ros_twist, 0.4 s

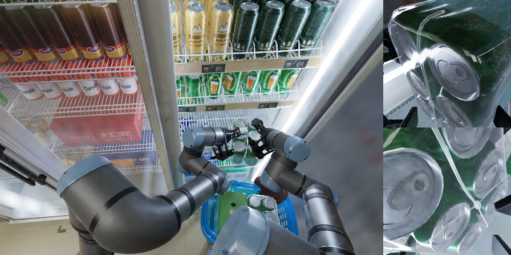R 612 -306 138, 73 8 -68, 54 56 63, 88. L 597 -220 132, 42 -71 -56, 16 67 -73, 88. Camera 73 2 890, 60 0 -80, -1 -100 0

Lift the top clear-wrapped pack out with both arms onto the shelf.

right_twist: {linear: {x: 0.041, y: -0.004, z: -0.007}, angular: {x: -0.04, y: -0.06, z: -0.05}}
right_gripper: {position: 0.088}
left_twist: {linear: {x: 0.047, y: -0.002, z: -0.005}, angular: {x: -0.08, y: 0.01, z: 0.05}}
left_gripper: {position: 0.087}
